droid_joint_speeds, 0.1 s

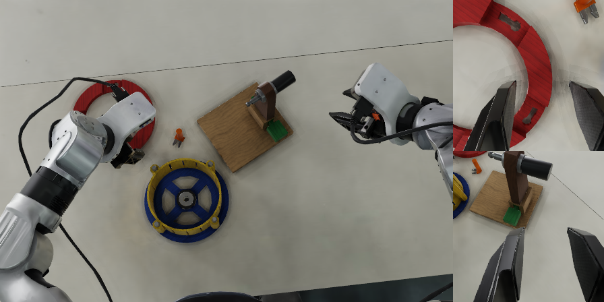R joints -72 -86 62 8 68 28 47, 349 -189 153, 47 60 -64, 79 -61 1, 33. L joints -72 50 -64 20 -39 56 -44, 348 135 22, 18 -30 -94, -82 -58 3, 44. Camera 87 -5 919, 26 -2 -97, -6 -100 0

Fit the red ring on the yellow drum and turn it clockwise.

[0.00, 0.00, 0.00, 0.00, 0.00, 0.00, 0.00, 0.58, 0.00, 0.01, 0.02, -0.03, -0.02, 0.03, 0.03, 0.51]
